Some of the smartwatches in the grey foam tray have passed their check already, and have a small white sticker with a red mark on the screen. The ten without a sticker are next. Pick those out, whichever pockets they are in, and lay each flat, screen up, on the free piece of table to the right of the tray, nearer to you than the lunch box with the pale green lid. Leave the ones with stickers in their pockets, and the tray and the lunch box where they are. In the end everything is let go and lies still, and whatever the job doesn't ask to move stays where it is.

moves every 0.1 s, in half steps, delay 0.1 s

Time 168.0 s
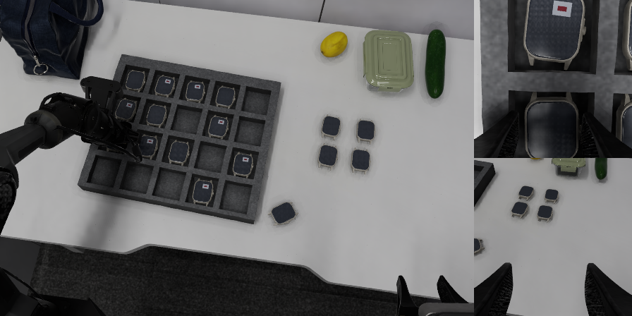C569 R567676269502554584600496500047 L437729347505598521598499479041

L501502497500500500484
L501502497500500500488
L500500500500500500489
L499500498500500500489
L500488500
L500476500
L502448499
L504420500
L505432504
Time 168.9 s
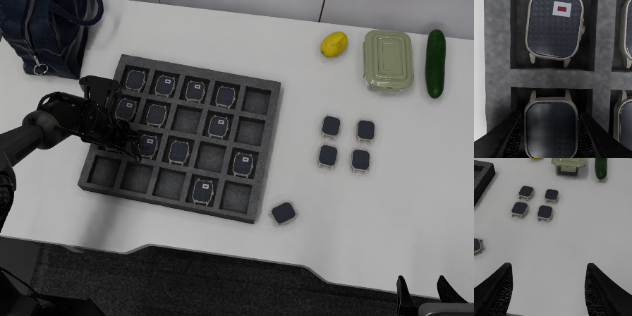C569 R567676269502554584600497500047 L437725346505598521598500479037

L504454507
L504476507
L503482505
L504482507
L504482507
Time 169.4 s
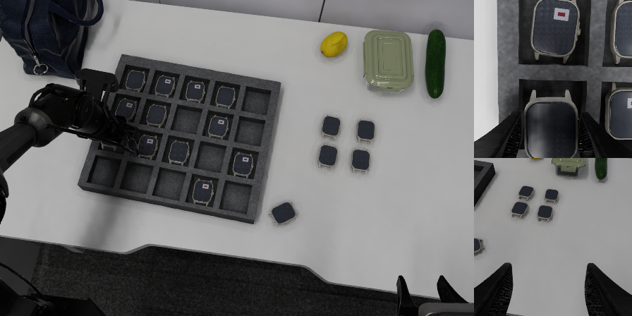C569 R567676269502554584600497500047 L437721346505598520598500480037

L504484507
L504490502
L503494501
hold
hold
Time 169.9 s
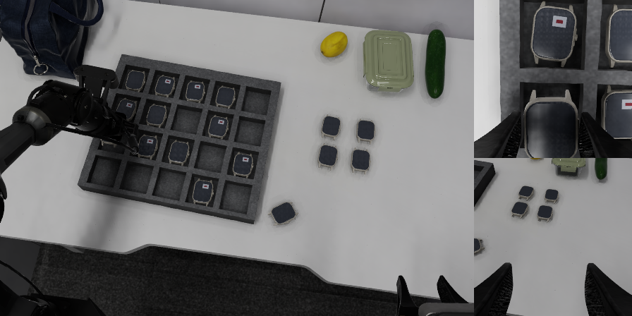C569 R567676269502554584600497500047 L437719347505598521598500479037

hold
L512492497
L526484495500502500490
L562482486500510500490
L593484478500518500490
L624492470500528500490
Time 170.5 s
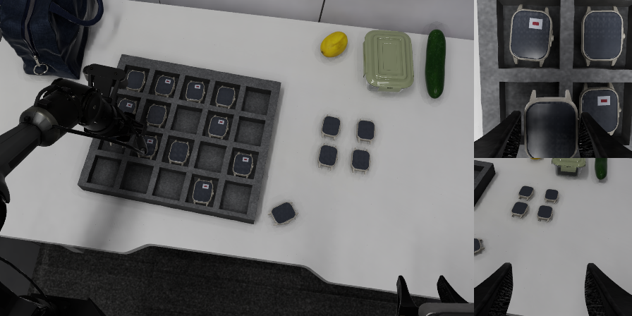C569 R567676269502554584600497500047 L447716345507598521597498474037

L639498465499534503490
L648504464499540503490
L649508461498544504490
L649510461499548503490
L649510461500550504490
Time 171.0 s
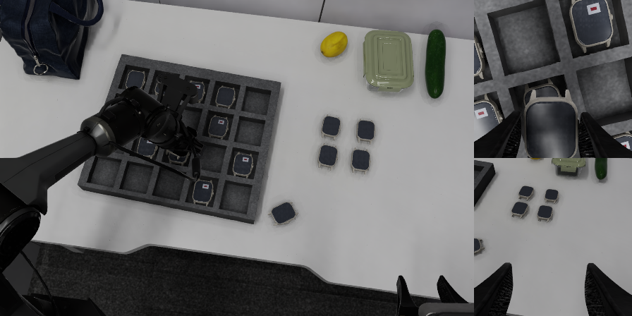C569 R567676269502554584600497500047 L479714338514597519585498448037

L651510462500550504490
L651510462499550506490
L649512461498546504490
L648514459498544504490
L637534462498536504490
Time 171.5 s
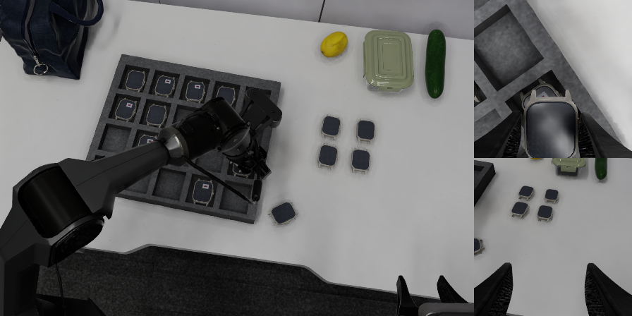C569 R567676269502554584600497500047 L512715331519597514563499422037

L625554465498528504490
L579574475498516504490
L541584486498508504490
L511574495
L506558506
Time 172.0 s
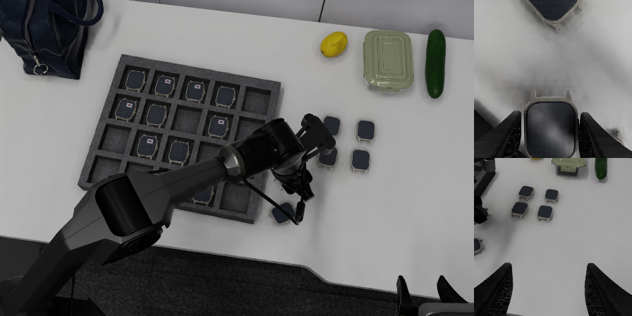C569 R567676269502554584600497500047 L528727325517598509552499415037

L506540506
L502534503
L499528503500500500514
L497522502500500500512
L497518502501500502507
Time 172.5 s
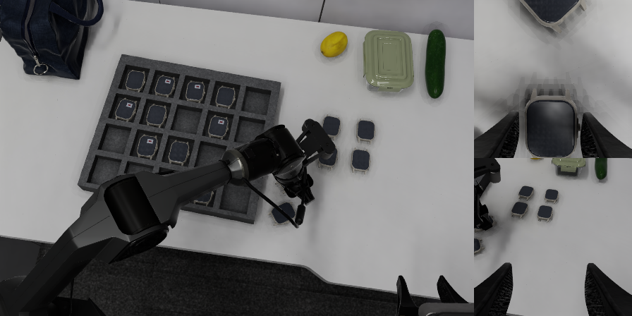C569 R567676269502554584600497500047 L529731326519598510552499415048

L496518500
L496516500
L496518500
L496514500
L497512502
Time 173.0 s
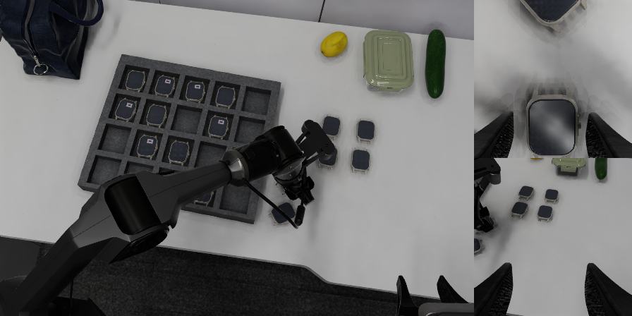C569 R567676269502554584600497500047 L529732325519598510552499415048

L498506501
hold
hold
hold
hold
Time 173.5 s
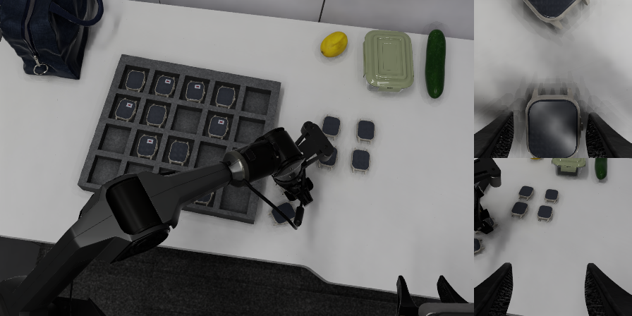C569 R567676269502554584600497500047 L529733326518598510552499415048

L500480500
L500462500
L477426505500496500500
L460390512501490497500
L408402526501468497492
L360434538498446501492
L331472547498426501500
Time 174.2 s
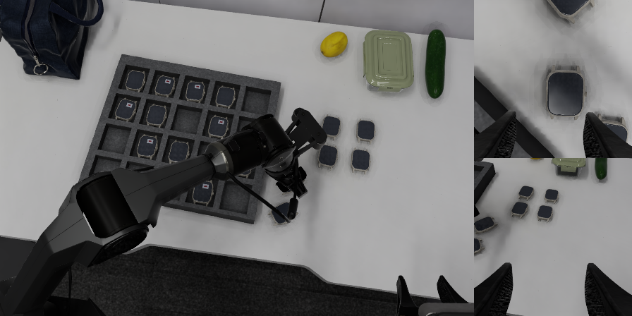C569 R567676269502554584600497500047 L517718327517598512562499422041

L326490551500416500500
L330496550503414498500
L333496551502416496500
L357506545502434496500
L379516538502450496500
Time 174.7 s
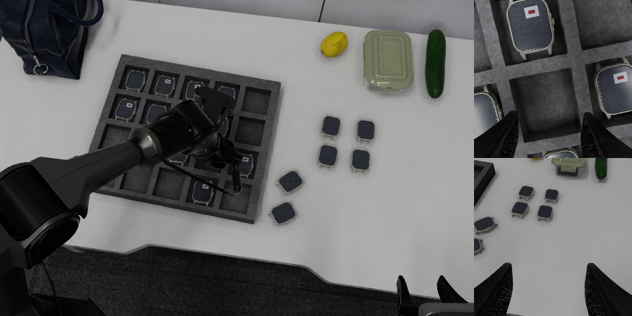C569 R567676269502554584600497500047 L481719336506598519594500467041

L421526525503470498500
L458530515503482498500
L485516510503492498500
L493506507
L495502503
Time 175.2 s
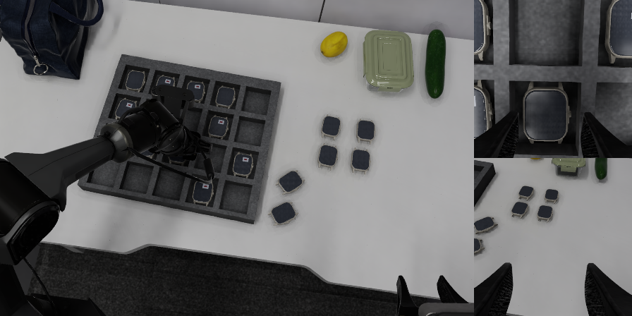C569 R567676269502554584600497500047 L472723339505598521598500479041

L495502503
L495502503
L495500503
hold
hold
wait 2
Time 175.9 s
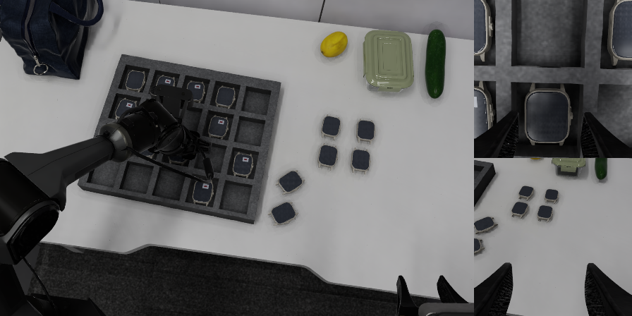C569 R567676269502554584600497500047 L471723339505598521598500480041

hold
L500506500
L497512499
L496520500
L496524500
L497522499
L500520500
L500516500
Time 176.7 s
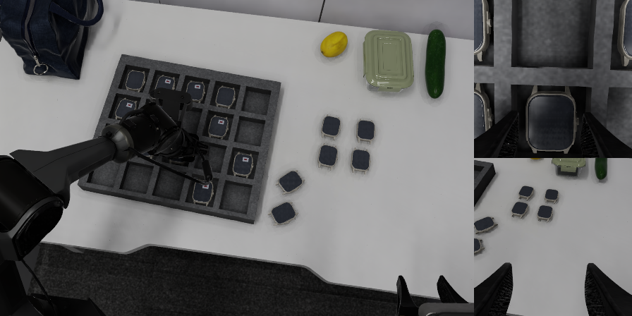C569 R567676269502554584600497500047 L470727339504598521598500480041

L500514500
L500510500
L500506500
hold
hold
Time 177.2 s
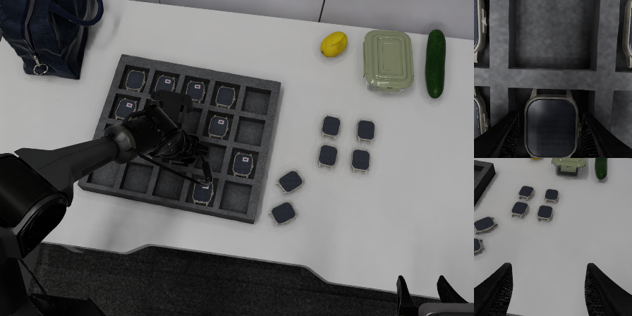C569 R567676269502554584600497500047 L470729340504598522598500480041

hold
L499502498500500500484
L499502498500500500484
L499500498500500500488
L499500498500500500489
L499500498500500500489
L500488500
L500474500
L502446499
L504420500
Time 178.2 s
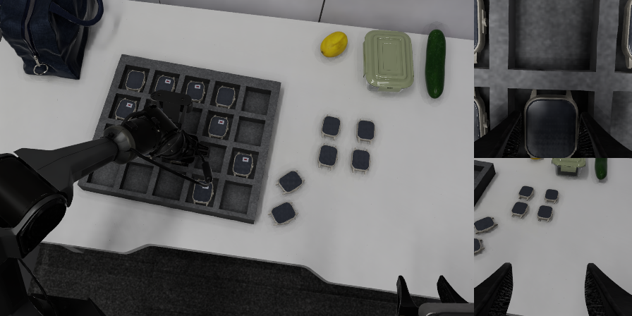C569 R567676269502554584600497500047 L470727339504598522598500480037

L505432504
L508454505
L508476502
L508480502
L509480503
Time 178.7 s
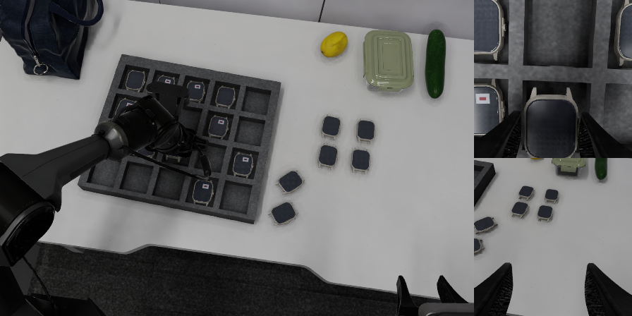C569 R567676269502554584600497500047 L470721340504598522598501481037

L508484502
L506490501
L504496500
hold
hold
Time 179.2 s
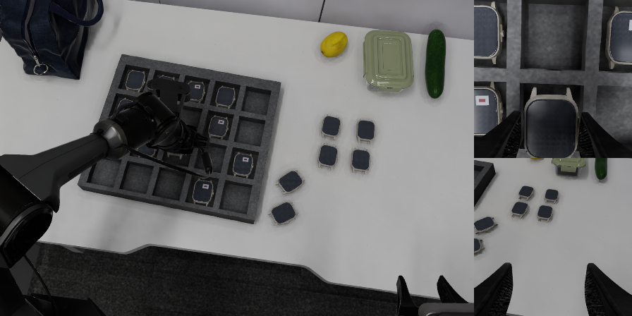C569 R567676269502554584600497500047 L471719340505597522598500480037

hold
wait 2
L511492495500502500490
L521484489500504500490
L555482471500514500490
L585484459500524500490
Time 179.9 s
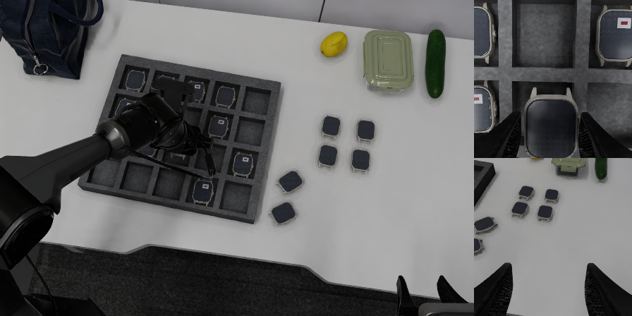C569 R567676269502554584600497500047 L475717339505597522597500477037

L616492444500538500490
L631502434498548501490
L638510430497558502490
L639512427498562504490
L639510427498564504490
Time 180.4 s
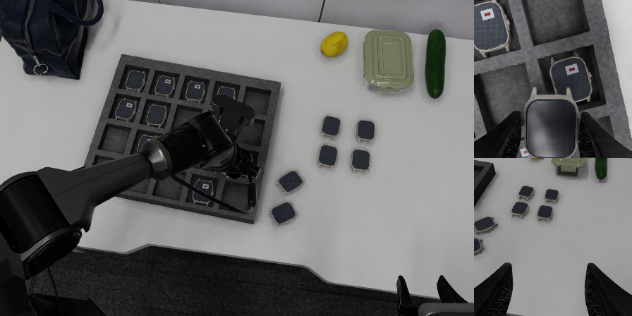C569 R567676269502554584600497500047 L502714326514597519584499445037

L639510427499566503490
L637512428499562503490
L637514428498558504490
L624536434498546504490
L610556441498538504490
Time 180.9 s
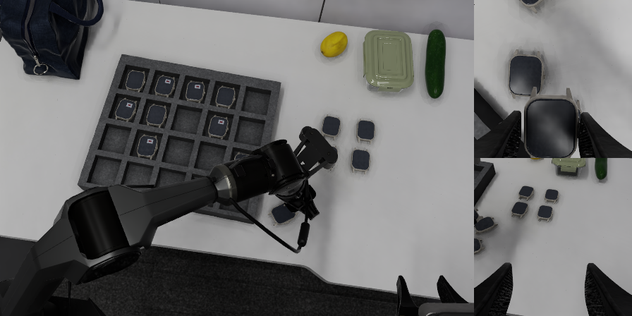C569 R567676269502554584600497500047 L533716312520597512553499415037

L568576461499522506490
L536584479499512503490
L510572493
L505556504
L502544503
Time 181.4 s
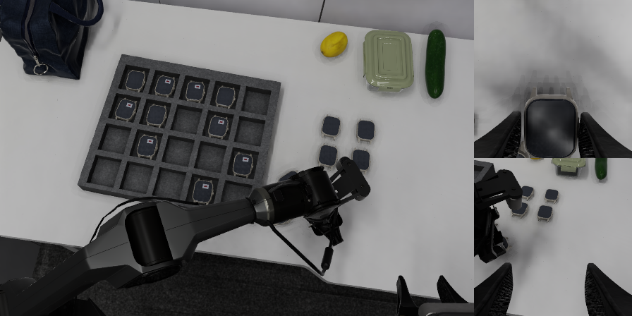C569 R567676269502554584600497500047 L542728306520598509544499410037

L499538503
L499530503501500502514
L498522504501500502512
L498518504500500500508
L498514504
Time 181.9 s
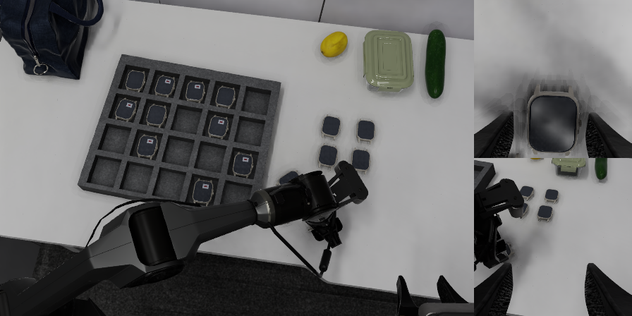C569 R567676269502554584600497500047 L542731306520598509544499410048

L498514504
L498514504
L498510504
L498508504
L497508502
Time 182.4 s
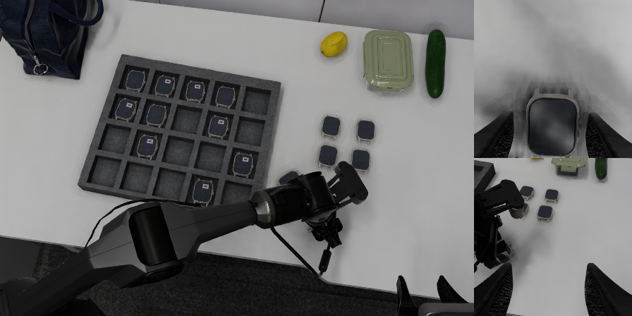C569 R567676269502554584600497500047 L542732306520598509544499410048

L497506502
L498504501
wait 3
L500482500
L500464500
L483426511500496500500
L469390522500494500500
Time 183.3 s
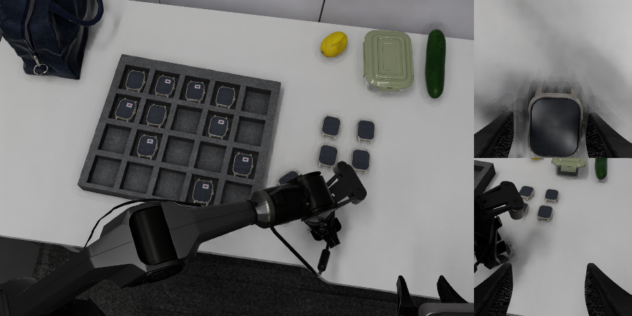C569 R567676269502554584600497500047 L541731307520598509544499410048

L428396551500482500492
L389424574500472500492
L361464590498462501495
L357486595500454500500
L360492597501448497500
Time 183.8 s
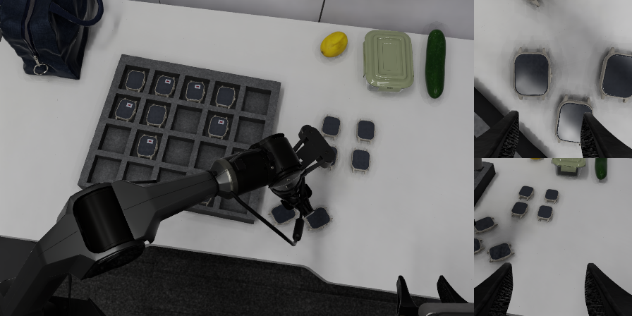C569 R567676269502554584600497500047 L519718321516598511560499420040

L362490596502446496500
L362490596503444498500
L360490597503444498500
L359490598503444498500
L358492597504446500500
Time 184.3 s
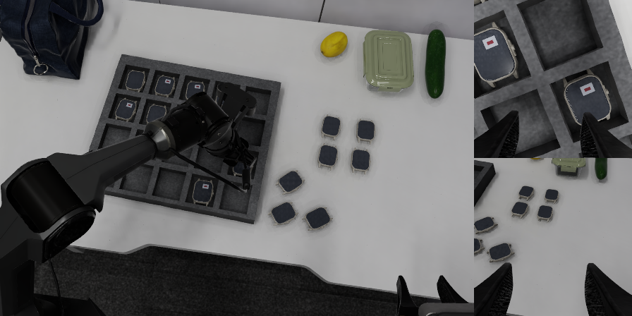C569 R567676269502554584600497500047 L490718340511598517586499449040

L359494596504450500500
L360496593504456500500
L380506580502466499500
L396516567502474499500
L436528544502486499500
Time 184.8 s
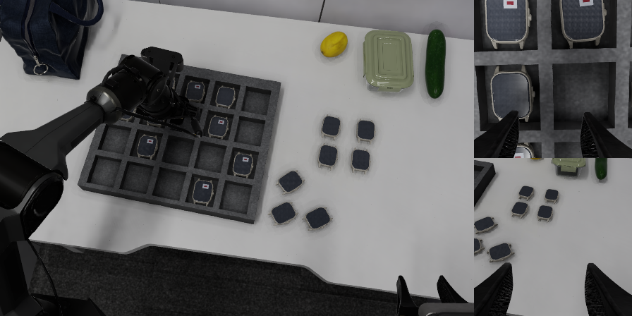C569 R567676269502554584600497500047 L461719358505598521598500478040

L470534524
L494524509
L501512502
L502504499
hold
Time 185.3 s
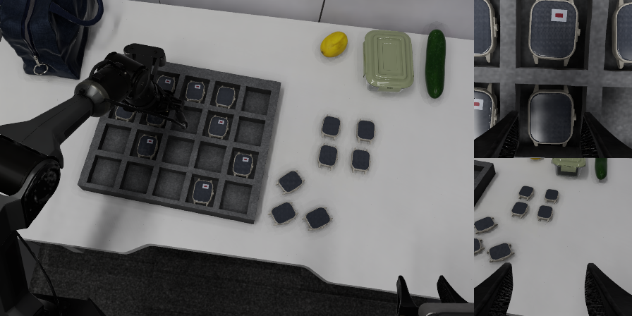C569 R567676269502554584600497500047 L457723361505598521598500480040

hold
L502506499
L500512500
L498520501
L497524499
L499524498
L499522498
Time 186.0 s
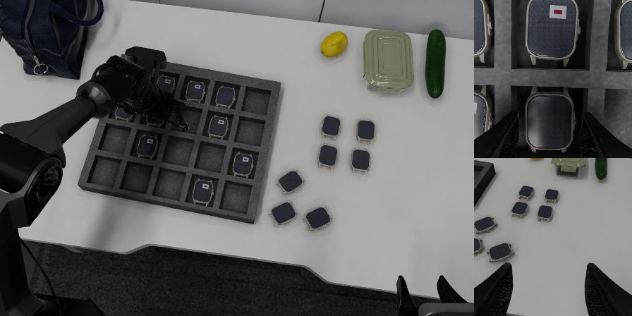C569 R567676269502554584600497500047 L458726361505598521598499480040

L498516501
L498514501
L500510500
L500506500
L499504498
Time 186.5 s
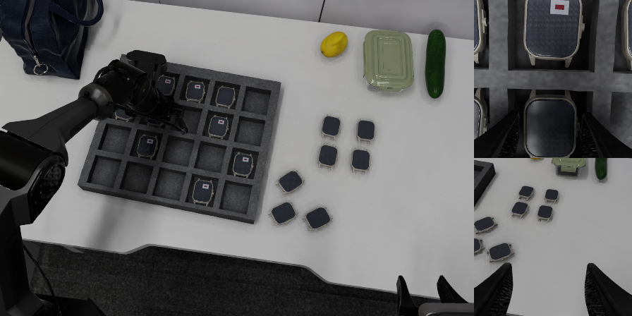C569 R567676269502554584600497500047 L457729361505598521598499480040

hold
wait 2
L500502500498500501485
L500502500498500501485
L500502500500500500489
L500502500500500500489
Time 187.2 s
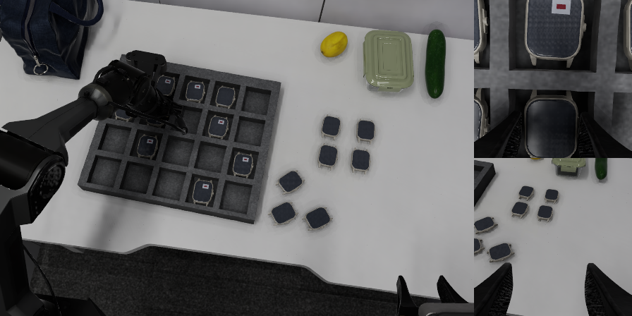C569 R567676269502554584600497500047 L457729361505598521598499480037

L500502500500500500489
L500488500
L500476500
L501448502
L504420502
L505426504
L505448504
L507472503
L506480501
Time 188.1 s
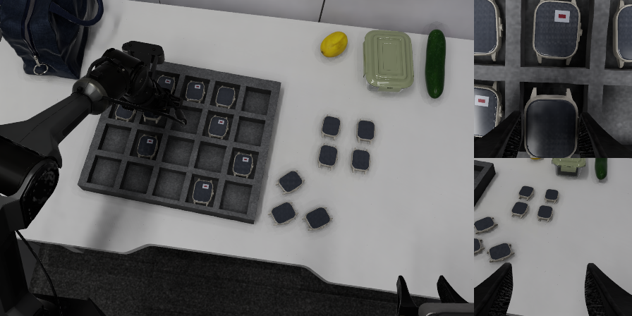C569 R567676269502554584600497500047 L457721361504598520598500481037

L506480501
L507478503
L507480503
L506486501
L503494501
hold
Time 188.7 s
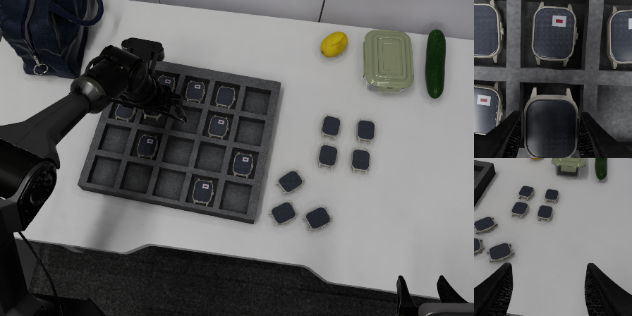C569 R567676269502554584600497500047 L458719361505598521598499480037

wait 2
L515492497500502500490
L531484492500504500490
L574482481500516500490
L607486471500526500490
L643494463502540499490
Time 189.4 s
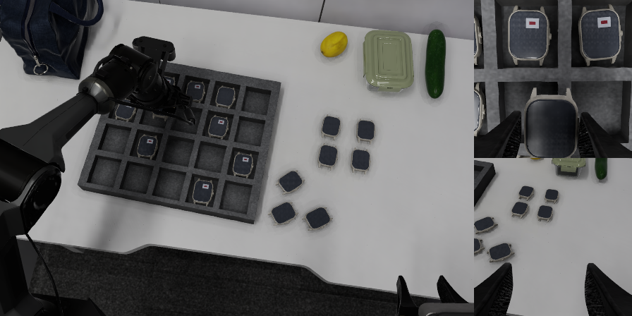C569 R567676269502554584600497500047 L468715359508597522596499472037

L655506457503548501490
L663512454503558501490
L665512453501562502490
L666512455500562500490
L665512453500560500490
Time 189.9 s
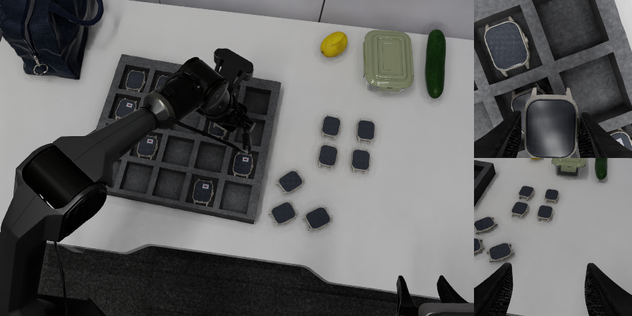C569 R567676269502554584600497500047 L503715351517597519578499437037

L656526454500552500490
L649540454501544502490
L604566466499530503490
L563586476498516504490
L524582489498506504490
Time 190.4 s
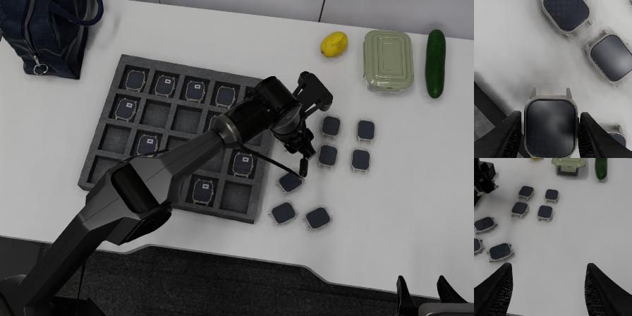C569 R567676269502554584600497500047 L531723343523596514556499417037

L506570501
L502548506
L502536506
L500528504502500499514
L499522506502500499512
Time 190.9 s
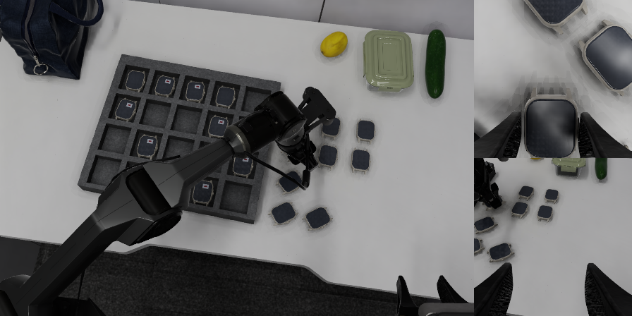C569 R567676269502554584600497500047 L532731342522597513555499417040

L499518506500500500507
L498514504
L498512504
L498512504
L498512504
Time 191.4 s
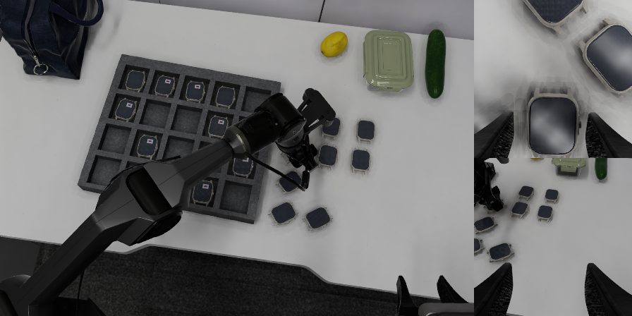C569 R567676269502554584600497500047 L532732342522597513555499416048

L498510504
L499506503
hold
hold
hold
